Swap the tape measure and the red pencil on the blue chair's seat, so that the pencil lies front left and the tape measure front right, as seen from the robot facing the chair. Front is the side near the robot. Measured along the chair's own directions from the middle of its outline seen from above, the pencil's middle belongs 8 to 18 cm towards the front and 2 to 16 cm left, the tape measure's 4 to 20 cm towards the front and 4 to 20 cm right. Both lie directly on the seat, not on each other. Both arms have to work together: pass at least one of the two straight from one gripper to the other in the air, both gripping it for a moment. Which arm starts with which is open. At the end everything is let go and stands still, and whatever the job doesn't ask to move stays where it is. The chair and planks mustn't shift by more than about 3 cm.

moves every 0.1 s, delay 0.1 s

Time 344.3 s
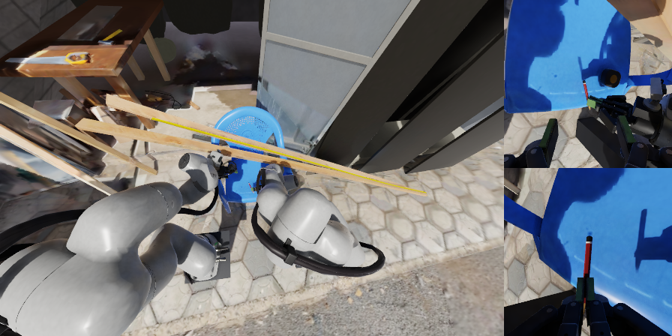C561 R509742340432573512570559540006e533600263 L478697346547584526581447524067e430576237

R490481492478518517493 L520532493498499493493
R490480493478518517493 L520531495498500493500
R491480494478518516493 L521531498499500493500
R491480493478518515493 L521531502499500494500
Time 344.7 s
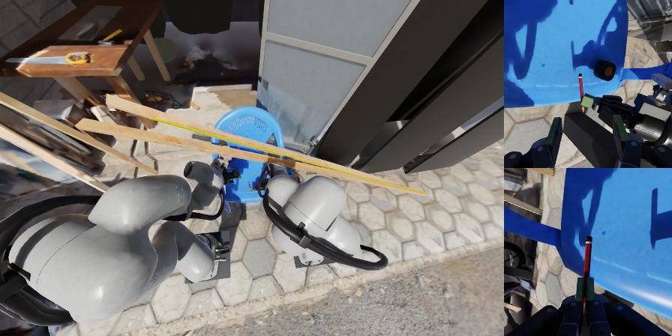C561 R507737339424564512565574517006e540595269 L485706342555580524575440527059e432575247

R491481493478518515493 L524531505499500495500
R491481494478518515493 L525532507499501495500
R491477495480517514493e529482513 L526532510499501497494
R491474496482515513493e536479512 L525533513500501498494
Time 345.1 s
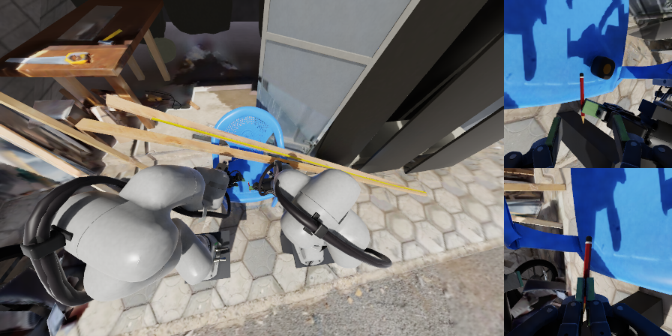C561 R505732338418556516555583492006e546590273 L491715341559577523571437530059e439575258

R492479496486511510493 L518525512
R496487496490507506493 L518523512
R499495497493504503493 L517520511
R501500497494502501493 L518518510
